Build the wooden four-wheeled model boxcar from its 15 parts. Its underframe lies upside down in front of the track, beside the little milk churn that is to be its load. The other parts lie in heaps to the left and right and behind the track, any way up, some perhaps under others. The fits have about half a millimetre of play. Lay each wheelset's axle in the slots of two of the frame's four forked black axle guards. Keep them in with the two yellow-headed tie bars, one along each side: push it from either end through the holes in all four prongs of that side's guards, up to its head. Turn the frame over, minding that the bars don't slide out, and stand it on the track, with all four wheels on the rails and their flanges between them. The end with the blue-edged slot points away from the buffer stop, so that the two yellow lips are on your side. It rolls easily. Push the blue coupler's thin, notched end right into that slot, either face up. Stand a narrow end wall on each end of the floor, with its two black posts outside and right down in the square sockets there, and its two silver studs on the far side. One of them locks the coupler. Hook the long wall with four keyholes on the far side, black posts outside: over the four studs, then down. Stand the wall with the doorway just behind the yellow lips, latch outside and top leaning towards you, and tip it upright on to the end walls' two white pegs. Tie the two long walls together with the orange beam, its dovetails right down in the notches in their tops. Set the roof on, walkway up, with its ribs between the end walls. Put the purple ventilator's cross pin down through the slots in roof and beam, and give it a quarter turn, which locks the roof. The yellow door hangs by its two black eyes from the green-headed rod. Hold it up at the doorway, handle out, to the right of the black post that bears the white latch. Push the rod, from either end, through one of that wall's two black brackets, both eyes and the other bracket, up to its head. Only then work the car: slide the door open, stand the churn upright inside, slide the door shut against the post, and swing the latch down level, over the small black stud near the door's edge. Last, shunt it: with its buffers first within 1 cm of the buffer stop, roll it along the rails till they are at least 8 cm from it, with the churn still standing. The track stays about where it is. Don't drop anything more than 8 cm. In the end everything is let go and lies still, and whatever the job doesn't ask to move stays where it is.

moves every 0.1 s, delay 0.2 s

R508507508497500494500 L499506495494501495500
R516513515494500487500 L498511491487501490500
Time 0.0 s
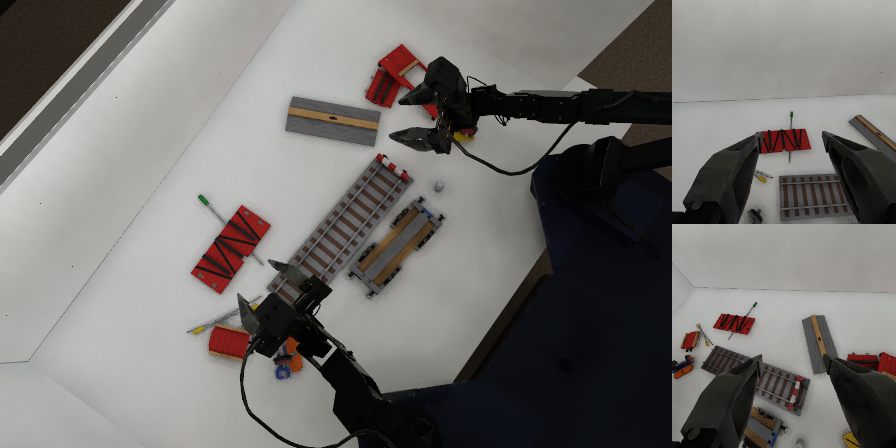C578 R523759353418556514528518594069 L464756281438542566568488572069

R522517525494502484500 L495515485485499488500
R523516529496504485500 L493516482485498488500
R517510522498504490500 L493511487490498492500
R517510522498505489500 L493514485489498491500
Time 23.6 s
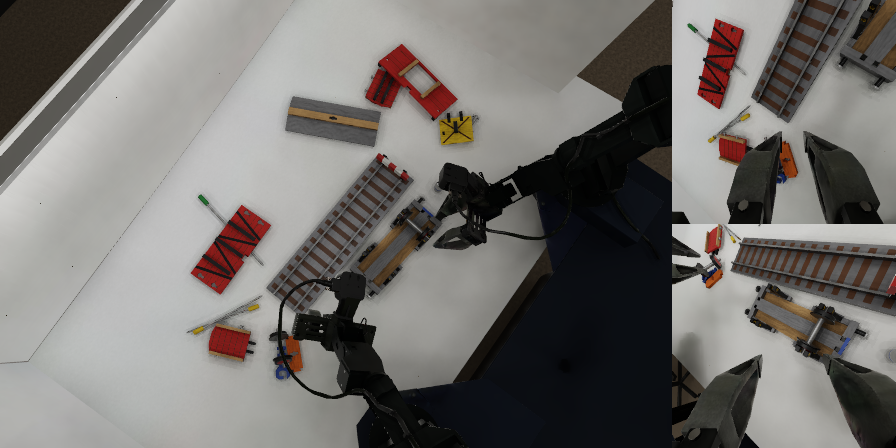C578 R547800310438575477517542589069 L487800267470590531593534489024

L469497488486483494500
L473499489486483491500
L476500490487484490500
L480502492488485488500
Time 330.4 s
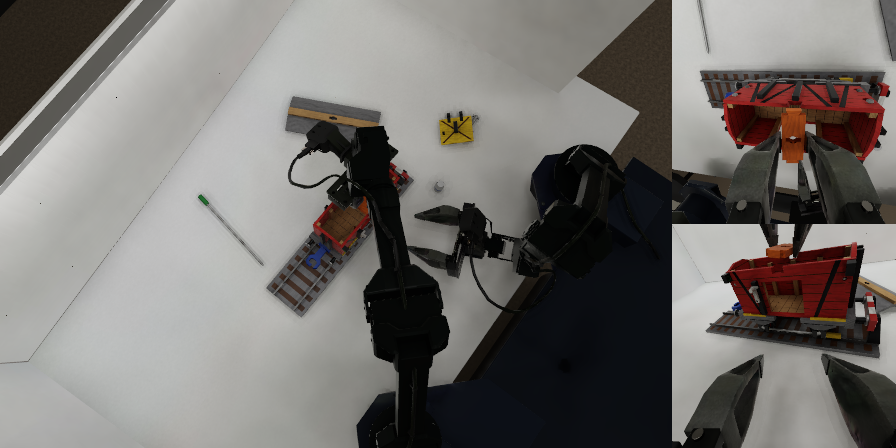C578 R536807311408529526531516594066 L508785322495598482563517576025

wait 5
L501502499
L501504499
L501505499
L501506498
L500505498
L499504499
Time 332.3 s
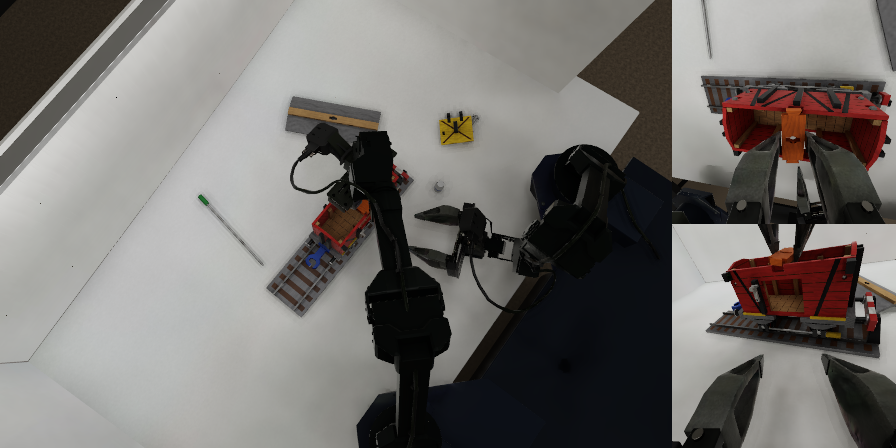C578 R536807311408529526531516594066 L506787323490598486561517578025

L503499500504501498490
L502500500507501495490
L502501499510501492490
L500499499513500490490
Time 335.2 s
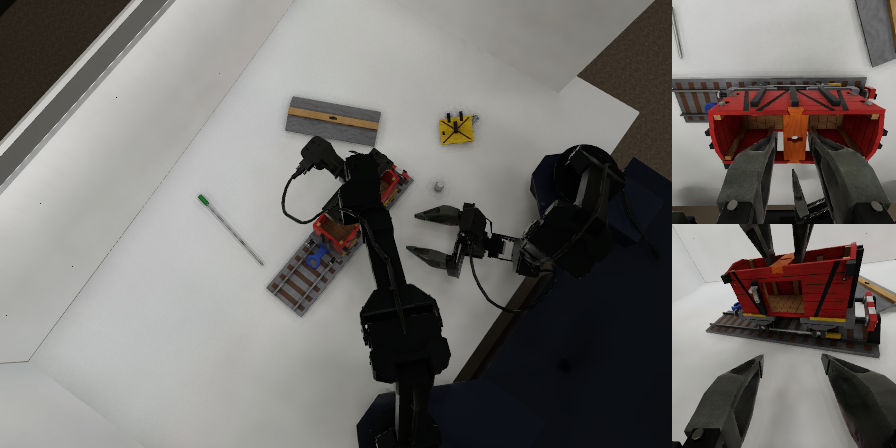C578 R536807311408529526531516594066 L507790322501600501562499578034

L500498502
L500499502
L500499501
hold
hold
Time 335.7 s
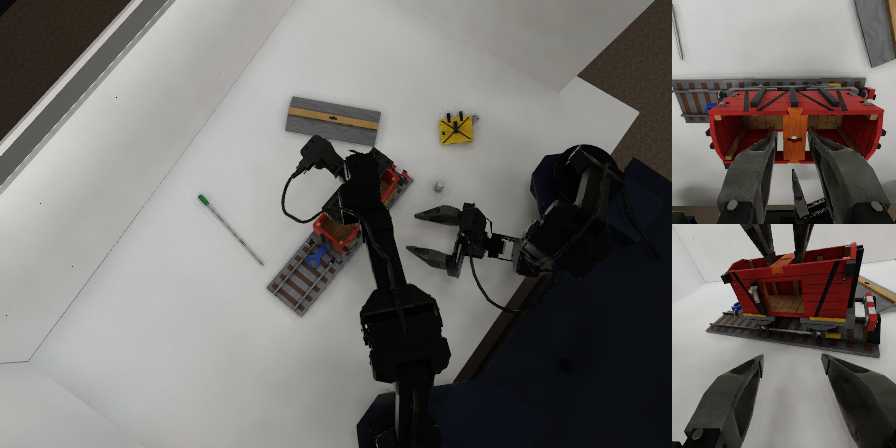C578 R536807311408529526531516594066 L507790322501600501562499578034

hold
R507495512496501493465 L500485500
R513490524493502486465 L500470500
R511492522494502488478 L500473500
R509492526493505489495 L502475500506500498500
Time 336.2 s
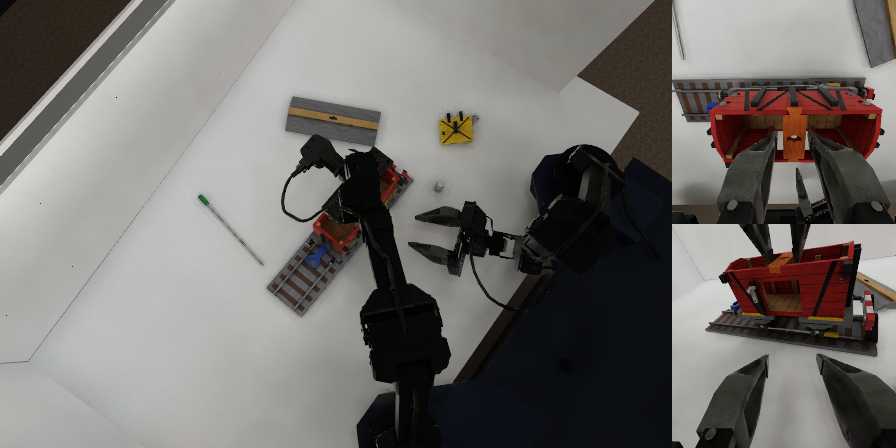C578 R537806313409534526533517593045 L507788322501600500562499578034

R509490529490506489500 L504478499511499497500
R508491528491506491500 L504481498510499497500
R505492531491508493500 L503487496512499496500
R503491532490508493500 L504491494514499495500
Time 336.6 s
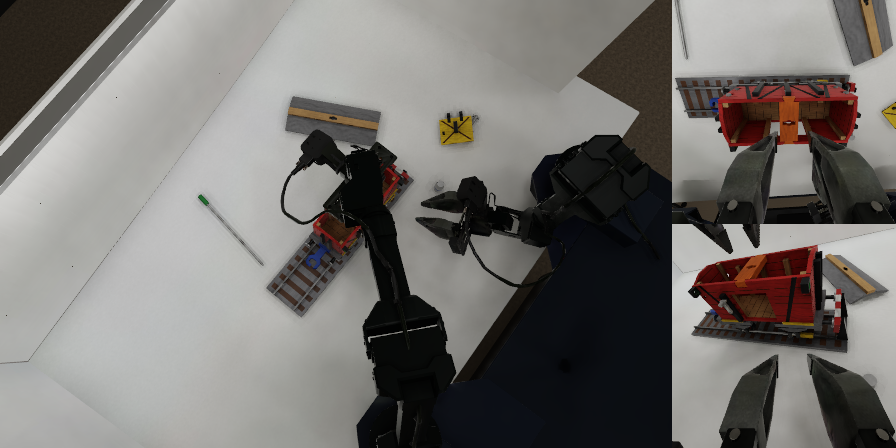C578 R540801324418550528543523587031 L509779323503600509562491578034

R501491532490509494500 L504492495514498495500
R498492534492509496500 L504494494513497496535
R496492533493508496500 L506496494513498496535
R494491538492510496500 L507496494514498497522
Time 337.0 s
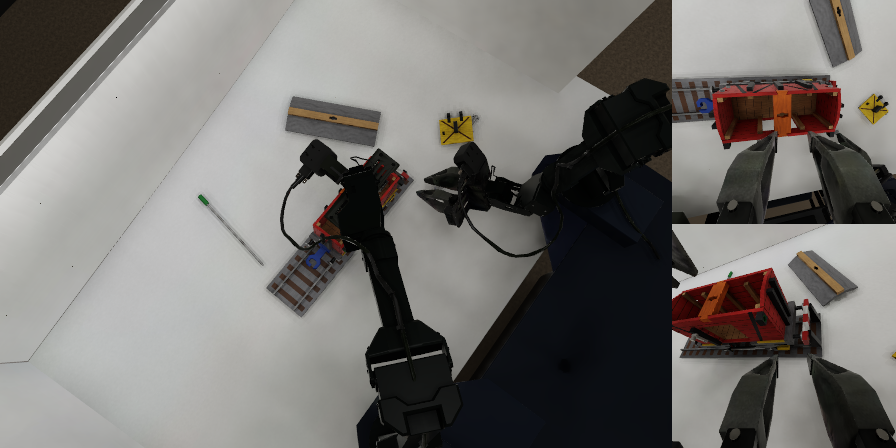C578 R540797335424558530554531578031 L511777322508597524560476576047

R494494526495507497500 L503498495510498498505
R489493524496504498500 L504499495510497498500
R484491526497502497500 L505500494511497498500
R482490537496505497500 L507500493513497498500
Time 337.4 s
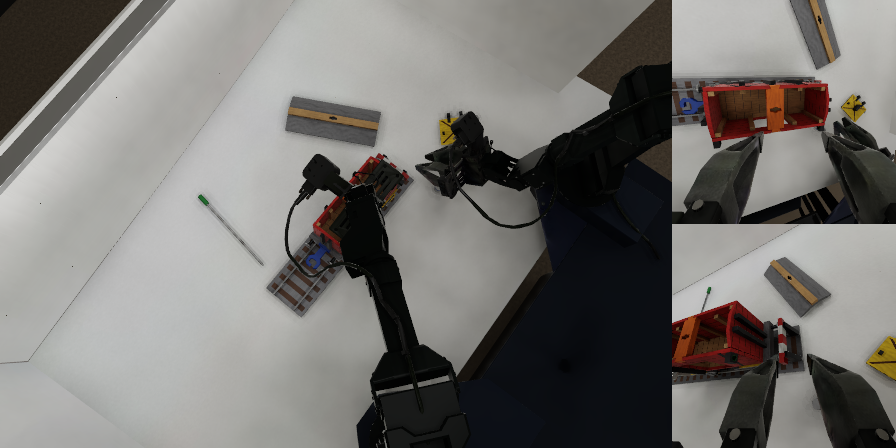C578 R539795345430563533563534570031 L513775321510592537559465573068

R485492527497504498500 L505501494510497499500
R482493525498500497500 L506503494510497500500
R477492527499497495500 L508505493511497500500
R475491536499498494500 L510505493512497501500
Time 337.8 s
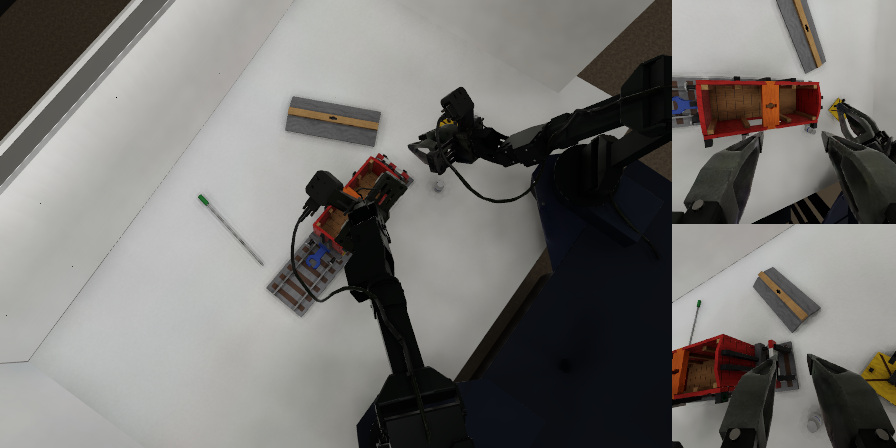C578 R535793355434567533568535565031 L515775320509586550555454569068

R481494527499499495500 L508505494509497501500
R478496525499496494500 L510507493509497502500
R473498527499492492500 L512510491510497504500
R470497533500491491500 L513511491512496505500
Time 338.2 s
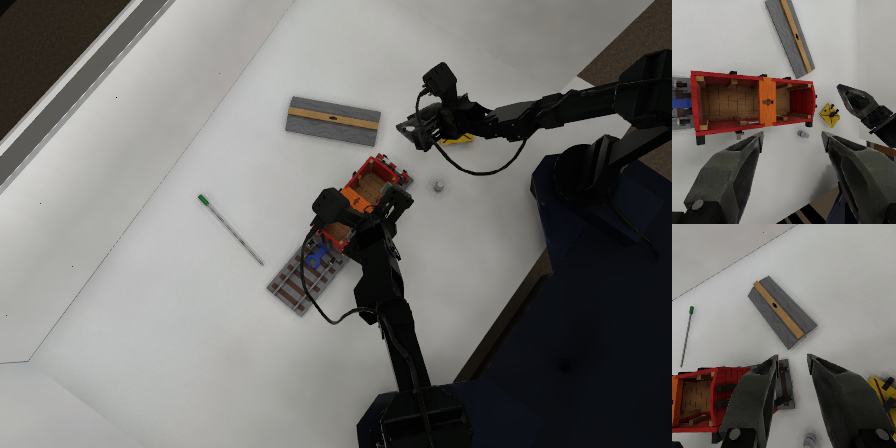C578 R529791364438572531569532565031 L517775318506579561553446565068

R478497525500494494500 L509509492507497504500
R475499522501490492500 L510514491507496507500
R469501523501486489500 L512519489509495511500
R474500520501489491500 L512516490507496510500
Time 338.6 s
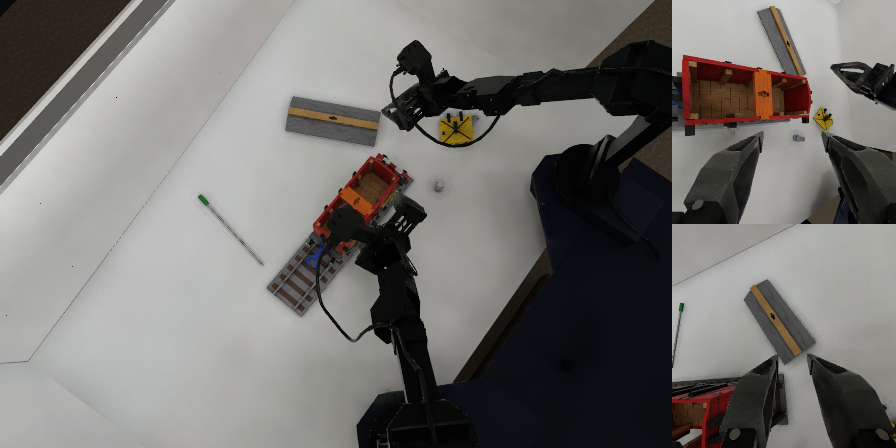C578 R522791373443579524566526570031 L521777317499570571554441559068

R475502517501488490500 L510520489504496513500
R471504516502485489500 L506524489504494516500
R468507512502482487500 L508525489503494521500
R469508509502481486500 L507524489502495523500
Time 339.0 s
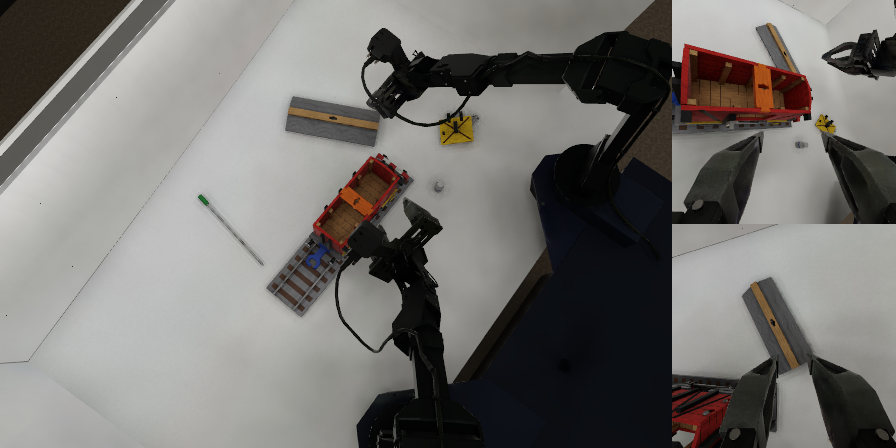C578 R513793378452587515556517581031 L525781315484560578560443556068

R471509504502481486500 L503522489500494523500
R472510499502481486500 L500521490499494523500
R472512492503480486500 L499519491499494523500
R472513488503481486500 L498516494499494523500
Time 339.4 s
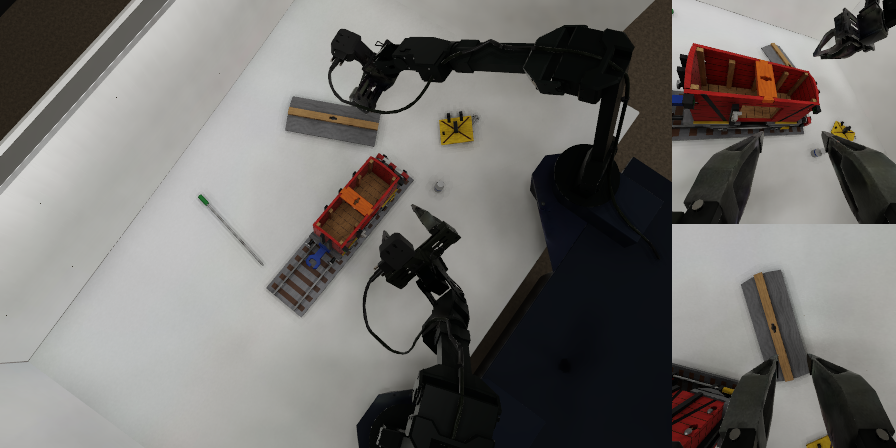C578 R505798381467594507539507592031 L528787313465551578570459558068

R480507491502487492500 L498510496499496516500
R484507493502491495500 L497508497499496513500
R486508497502494497500 L496508497500495512500
R486509496502494498500 L496508496500495512500
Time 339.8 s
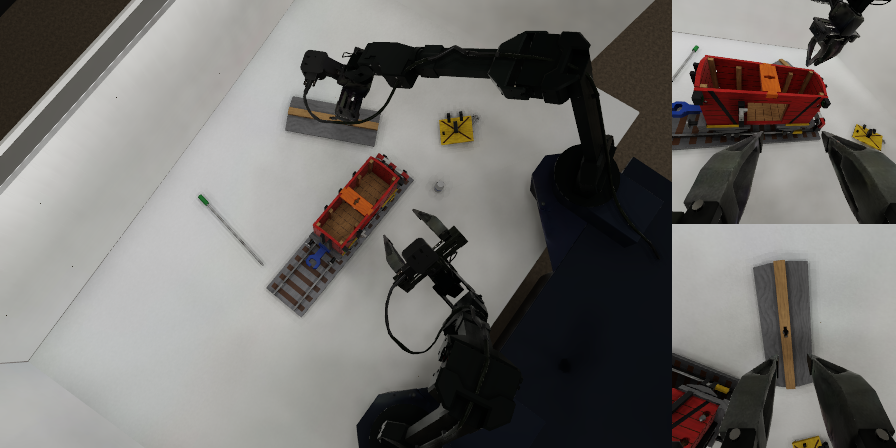C578 R500803377478598504525502597031 L528790312452543577574472561068

R487507496502494499500 L498507496499497511500
R488502497501496500500 L498505496499498508500
R491497498 L497506496499496512500
R491494500 L496508497500493517500
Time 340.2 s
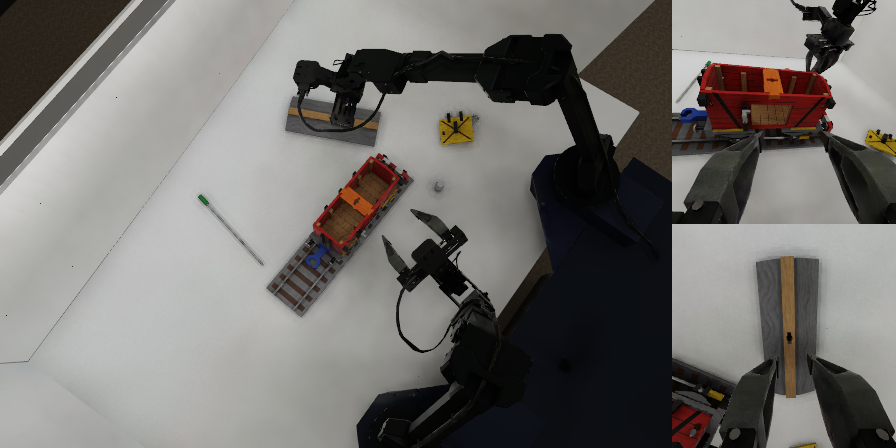C578 R499808376483598503519500598031 L527792313444536575574480564068

R492494500 L495508497500490521500
R491494500 L494507498501489521500
R492494500 L493506498502487520500
R494495499 L492505498503486519500
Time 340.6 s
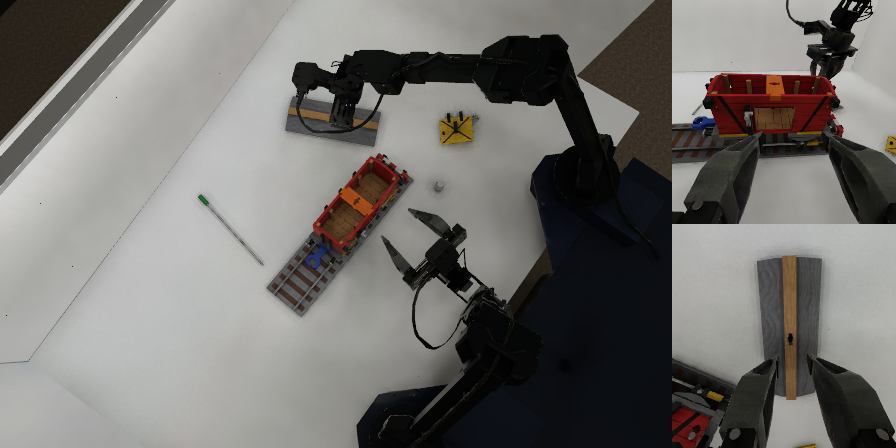C578 R498808376483598503519500598031 L526794313431521569570495572068

R496497499 L494503497501490513500
R498498500 L497502496500495507500
L498502495499498503500
L498501496
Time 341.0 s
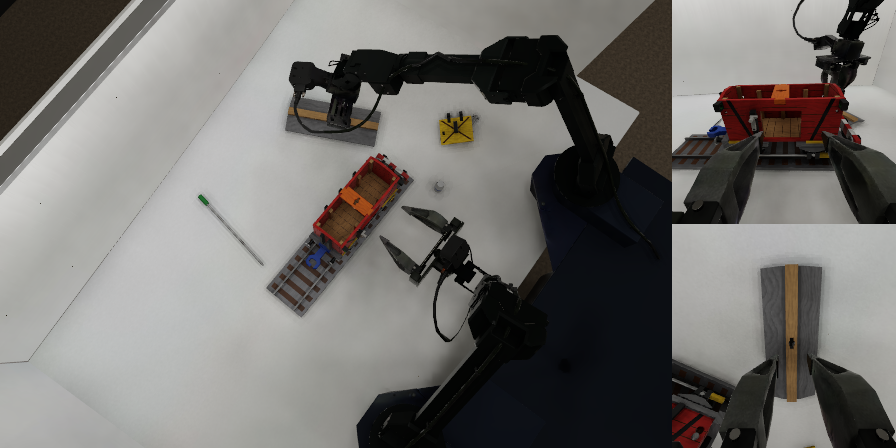C578 R497807376482598504518500598031 L525795314421508561561502579068

L498501496
L499501496
L498501496
L499501497
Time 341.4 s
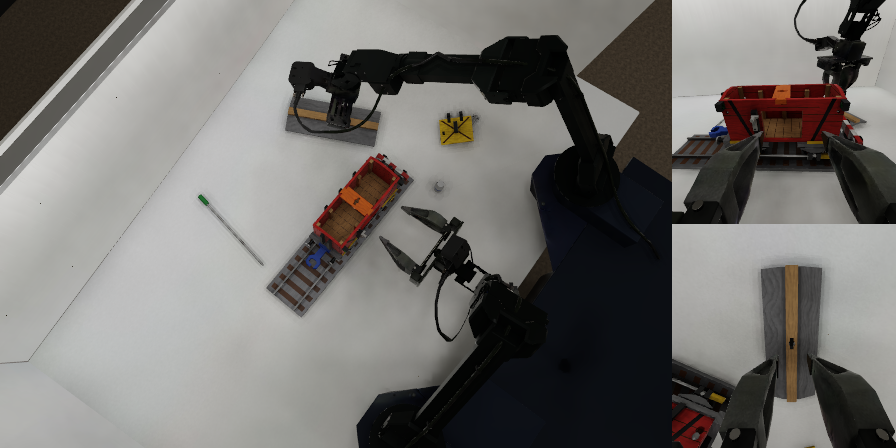C578 R497807376482598504518500598031 L525795314420507560560502580068

L499501498
L499501498
hold
hold
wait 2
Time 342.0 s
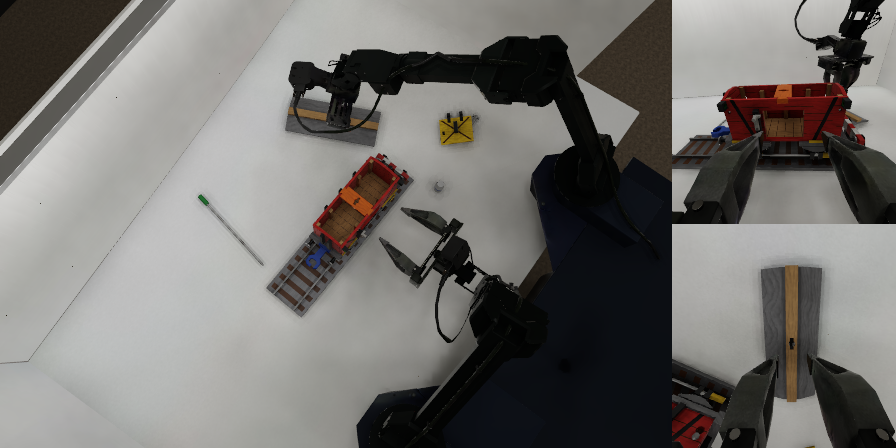C578 R497807376482598504518500598031 L524795313420507560560504580069

R498507500
R497514500501500500500
R498517500
R498516500
R498514501
R499509501
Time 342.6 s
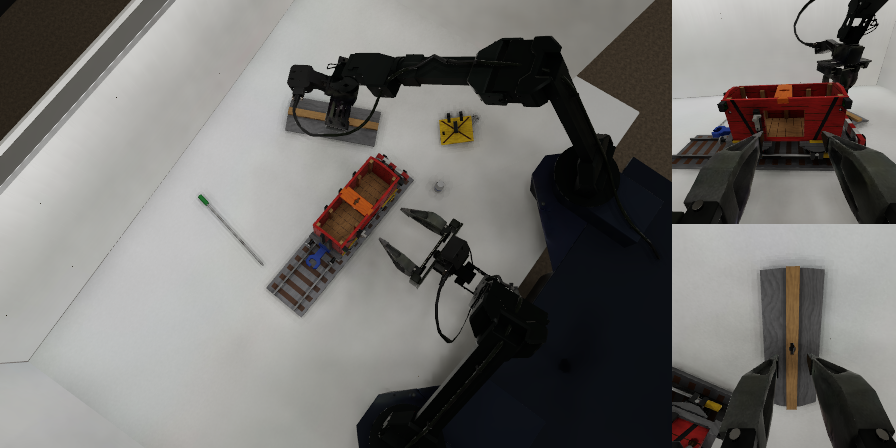C578 R495811376481598504517499599031 L524795313420507560560504580069

R500509500
R499510501
R500509500
R500509500
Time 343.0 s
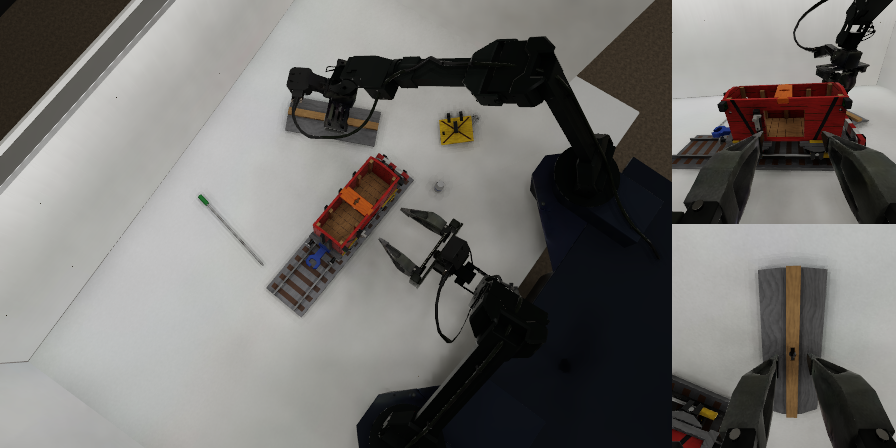C578 R495813376481598504517499599031 L524795313420507560560504580069

R500510500
R500509500
R500507500
R500504500
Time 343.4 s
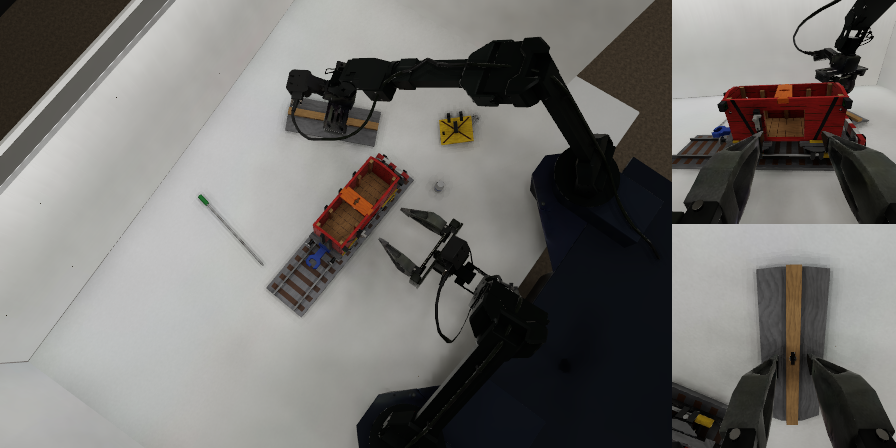C578 R495815376481598505517499599031 L524795313420507560560504580069

R500503500
R501503500
R501503500
R501502500
hold
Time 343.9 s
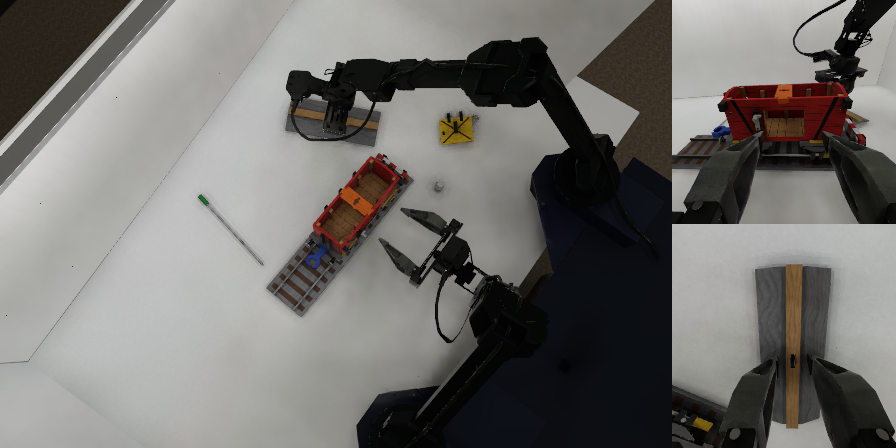C578 R494816376481598505517499599031 L524795313420507560560504580069

hold
hold
R501500500500500500470
R501500500500500500470
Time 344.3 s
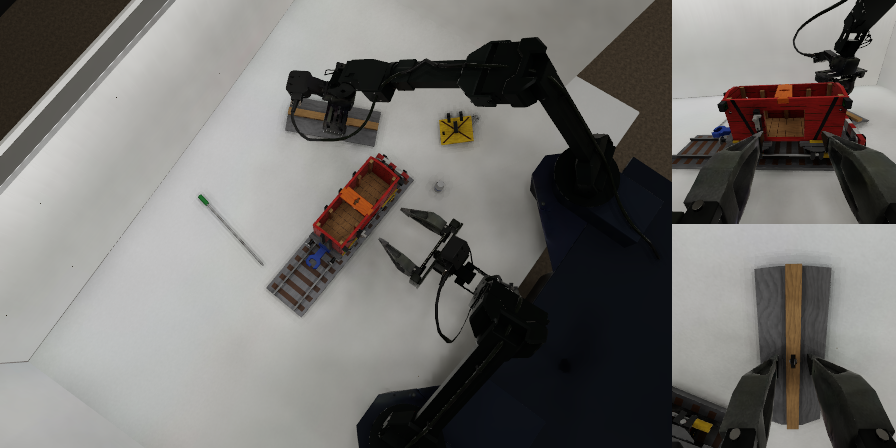C578 R494816376481598505517499598031 L524795313420507560560504580069

R501500500500500500483
R501501499500500500486
R501501500500500499486
R501500500500500500486
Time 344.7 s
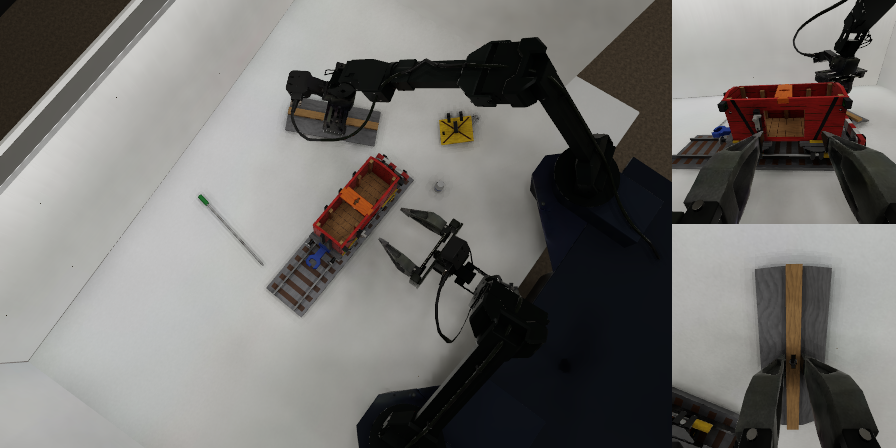C578 R494816376481598505517499598016 L524795313420507560560504580069

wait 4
R501486500
R501471500
R499471500
R495463502501497502490
R492457503501494502490
R488449499501488502490
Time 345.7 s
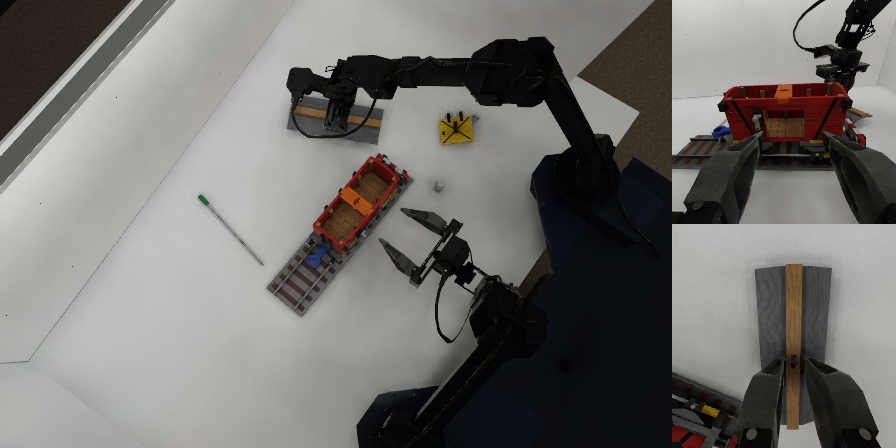C578 R496811376484599503517499599016 L524795313420507560560504580069

R486446495501483503490
R488459494501486503490
R492462486501487503490
R494460480501486503490
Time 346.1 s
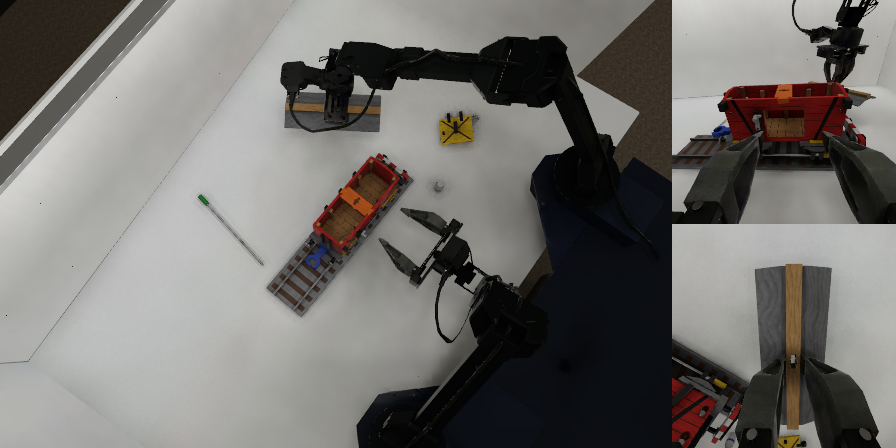C578 R494800375484599501502499600016 L524795313420507560560504580069

R493458477501486503490
R495459473500486503490
R498461470500486503490
R499461468500486503490
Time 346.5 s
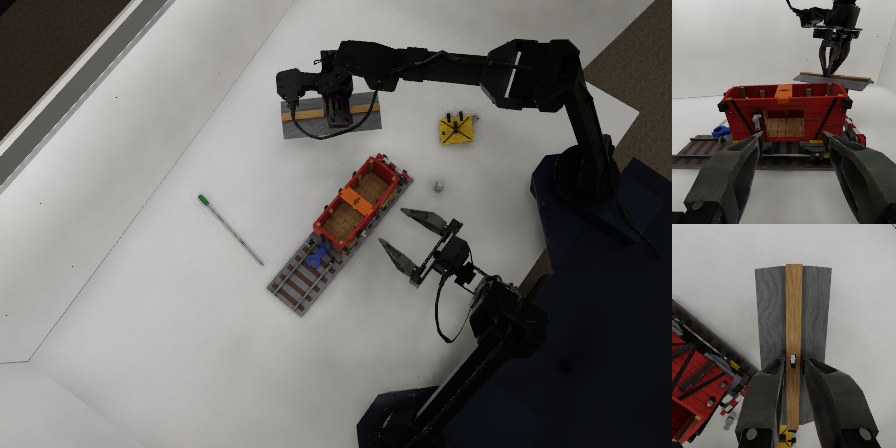C578 R493789367484599498484499599016 L524795313420507560560504580069

R499471477500490503490
R502476475500490502490
R506476473500489501490
R507473465500487501490
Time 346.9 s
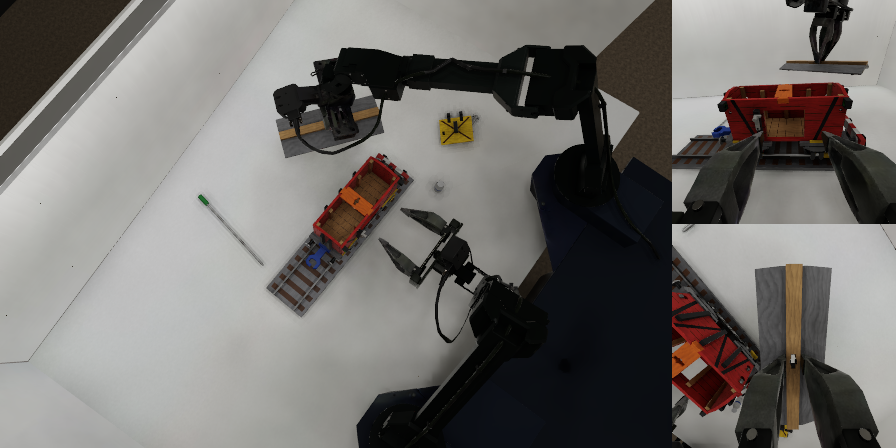C578 R493781359483598496472499596016 L524795313420507560560504580069

R505479473500490501490
R506482472500490502490
R509482471500488501490
R510480464500486501490
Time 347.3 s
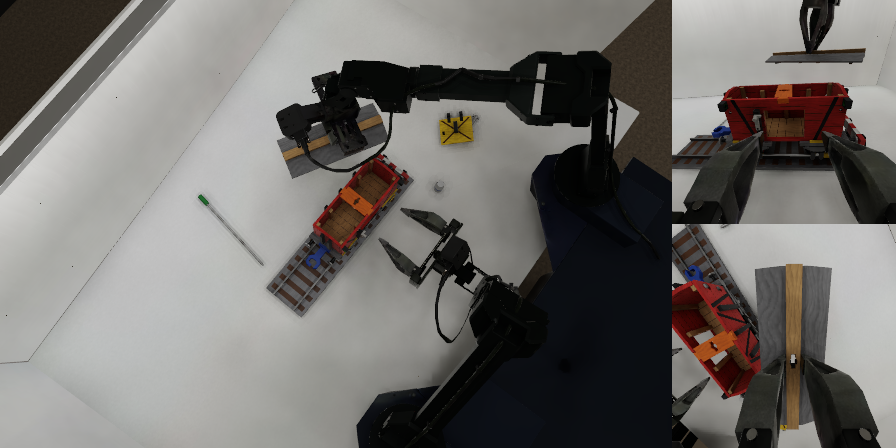C578 R495775349483598494459499591016 L524795313420507560560504580069

R507484472500490501490
R509488471499489501490
R512491469499487501490
R512490468500486501490
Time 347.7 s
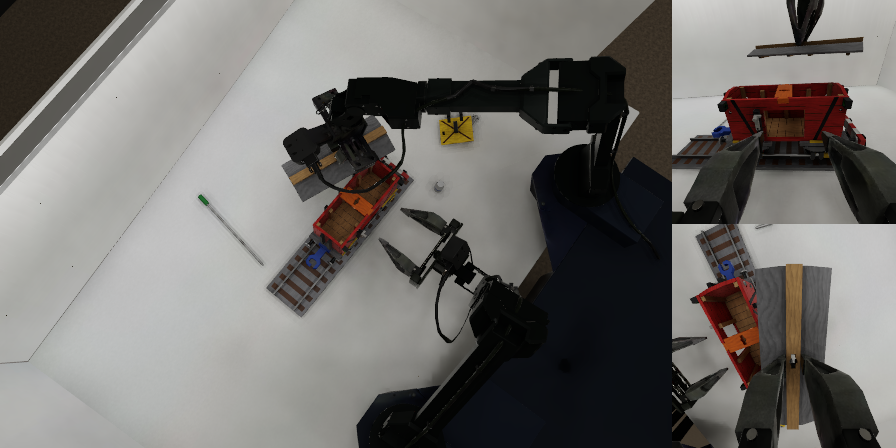C578 R498771339484598491446499584016 L524795313420507560560504580069

R512496467500484501490
R513501471500485500490
R512504477499487500490
R508502485499491501490
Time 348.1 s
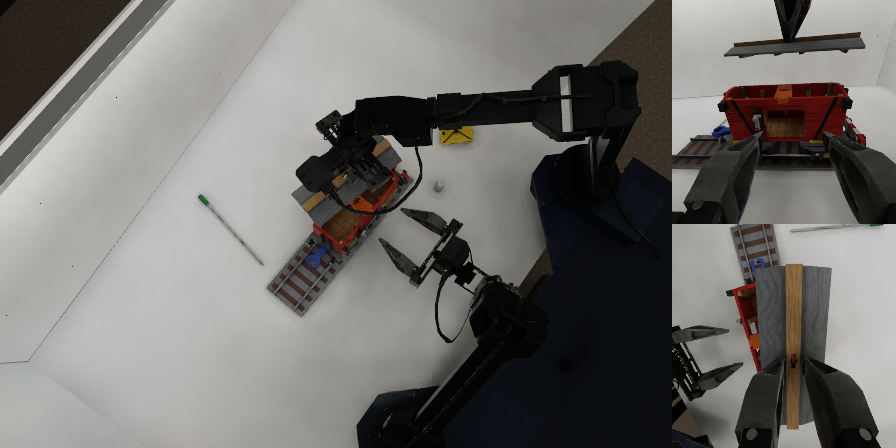C578 R502770329485598489433498575016 L524795313420507560560504580069

R505504490499494501490
R504507494499495501490
R504508495500496500490
R503506496500496500490
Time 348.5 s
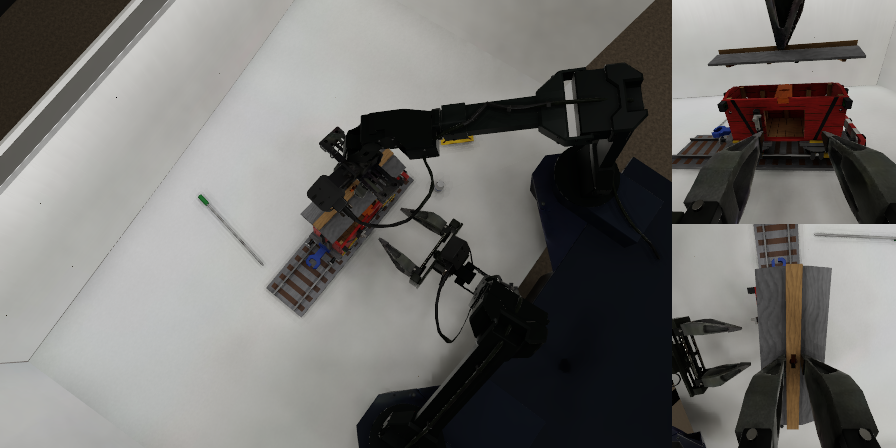C578 R505773324487598487425499566016 L524795313420507560560504580069

R502506496500497500490
R503508497499497500490
R503509496499497500490
R503509496500497500490
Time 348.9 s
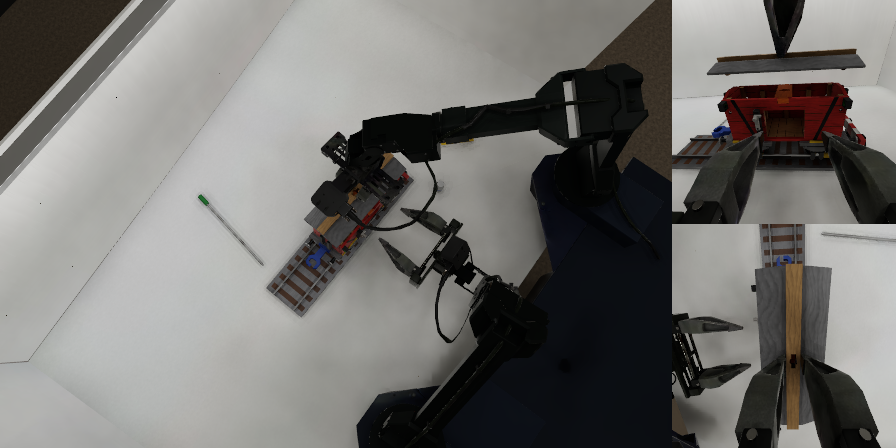C578 R506775323487598487423498564016 L524795313420507560560504580069

R502506498
R501503498
R501502498
hold
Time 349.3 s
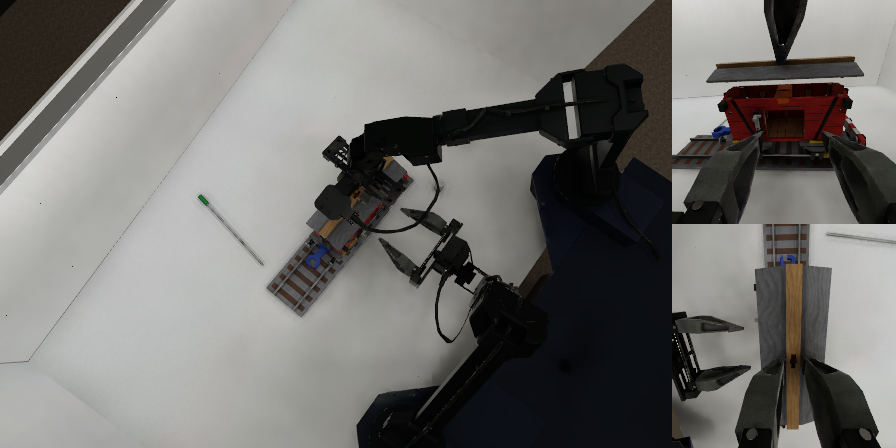C578 R507777323486598486422498563016 L524795313420507560560504580069

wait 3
R501504500
R501507500
R500507500499500499490
R500508500
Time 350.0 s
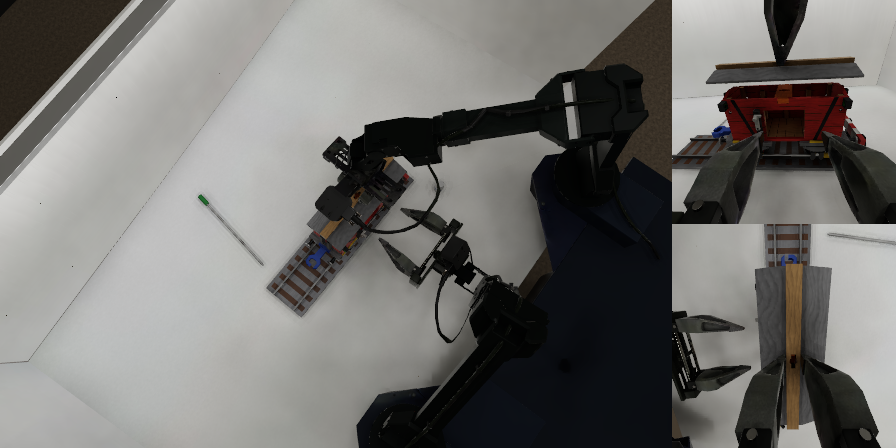C578 R507777322487598486422498562016 L524795313420507560560504580069

R501508500
R500506501
R500504502
R500503501
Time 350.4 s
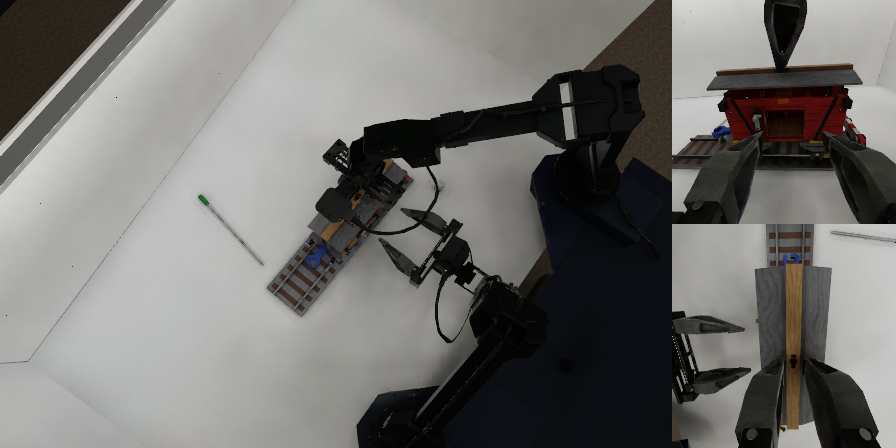C578 R507779322487598486421499562016 L524795313420507560560504580069

R500502501
R500502502
R500501502
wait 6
R500500501
R499499501
hold
hold
hold
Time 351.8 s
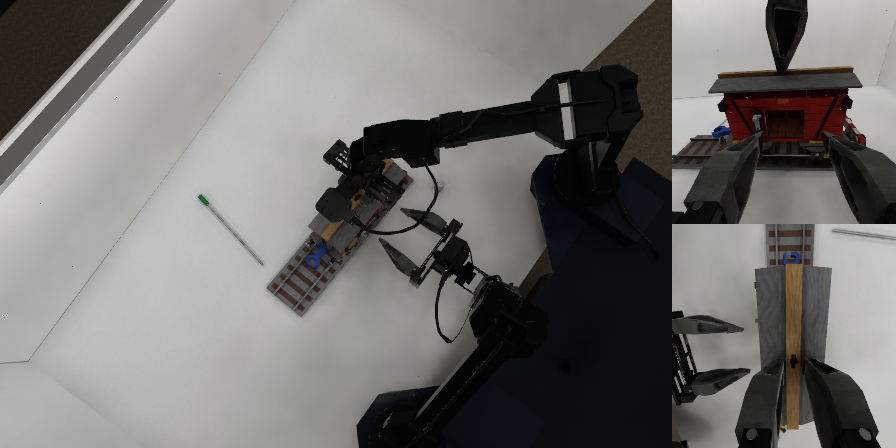C578 R507780322488598485421499562016 L524795313420507560560504580069

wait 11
R500502500
R500503501
R500503500
R500504500
R501505500
R501506500
R502507500
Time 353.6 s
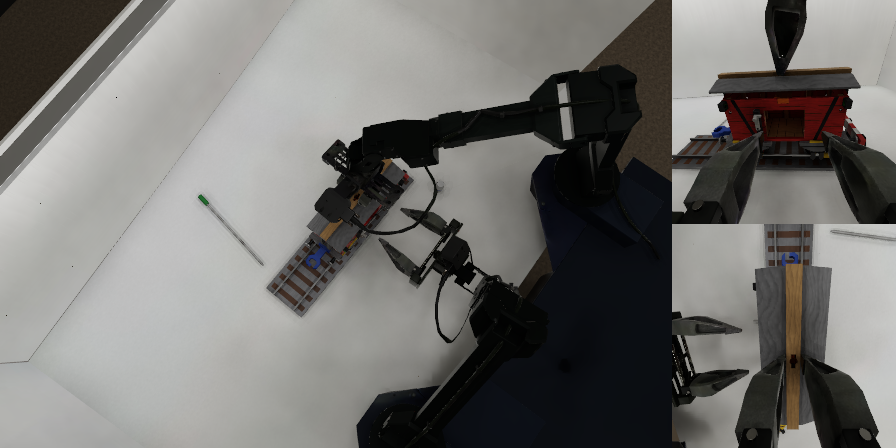C578 R507781322487598485421499562016 L524795313420507560560504580069

R503508500
R504510500
R504510500
R505509500
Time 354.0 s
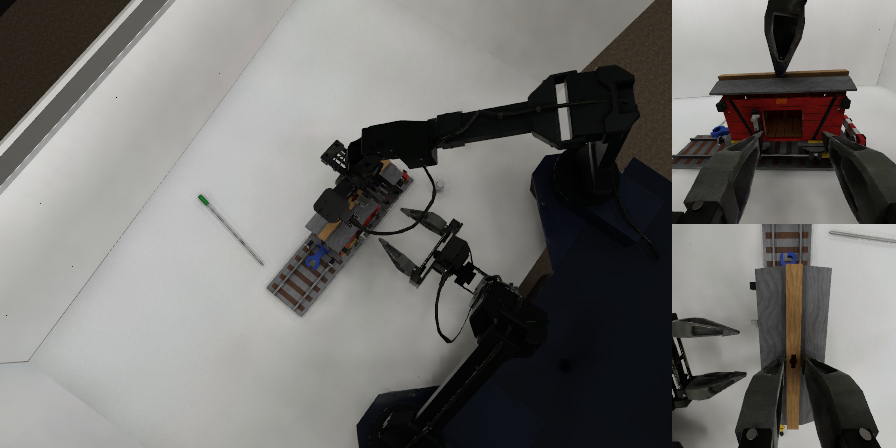C578 R506782322486598486421498562016 L524795313420507560560504580069

R505507500
R505506500
R505506500
R500500500500500500490
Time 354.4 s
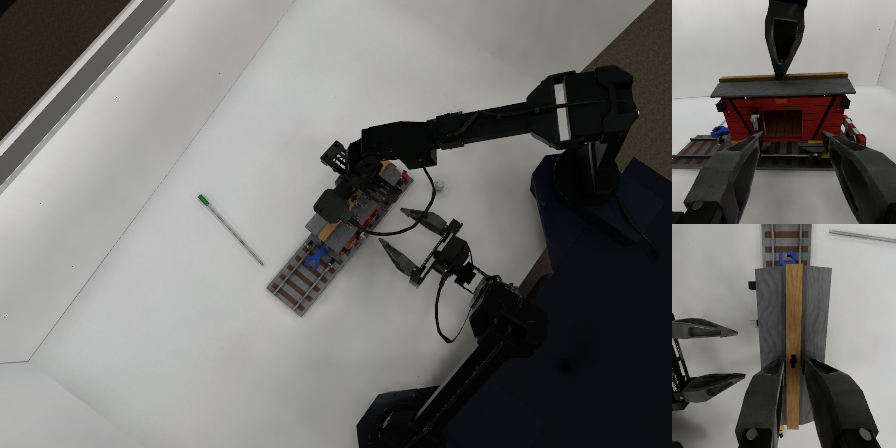C578 R506782322486598486421498562016 L524795313420507560560504580069

R500500500
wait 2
R500499500
R501498499
R502499499
R502499499
R503499499499500499490
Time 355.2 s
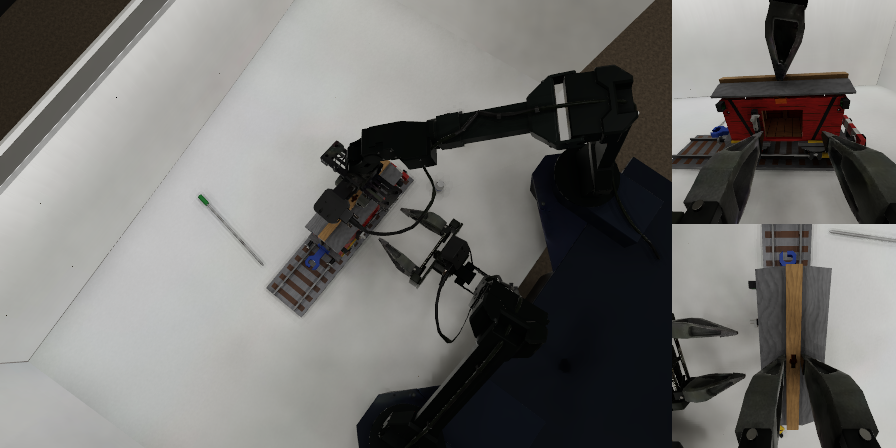C578 R506782322486598485421498562016 L524795313420507560560504580069

R504499499
R503499499
R503499498
R503499498
R503499498
R502499498
R502499499
R502499499
